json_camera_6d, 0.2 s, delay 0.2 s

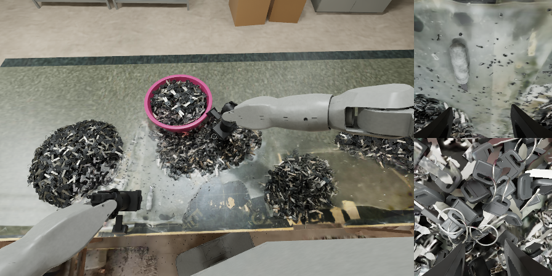R 73 -17 944, -10 36 93, 72 -61 32, 38. L -280 232 775, 5 22 97, -100 2 4, 57. Base. Head -20 63. Camera 897, 0 -46 -89
{"right": {"position": [0.073, -0.017, 0.944], "rotation": [-0.684, -0.701, 0.200, 0.722, -0.614, 0.318], "gripper": 0.038}, "left": {"position": [-0.280, 0.232, 0.775], "rotation": [0.008, 0.974, -0.224, -0.999, 0.019, 0.044], "gripper": 0.057}, "base": [0.000, 0.000, 0.000], "head": [-0.355, 1.103]}

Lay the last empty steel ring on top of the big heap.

{"right": {"position": [0.065, -0.013, 0.920], "rotation": [-0.692, -0.696, 0.191, 0.712, -0.615, 0.339], "gripper": 0.039}, "left": {"position": [-0.280, 0.232, 0.775], "rotation": [0.009, 0.974, -0.225, -0.999, 0.019, 0.044], "gripper": 0.057}, "base": [0.000, 0.000, 0.000], "head": [-0.354, 1.104]}
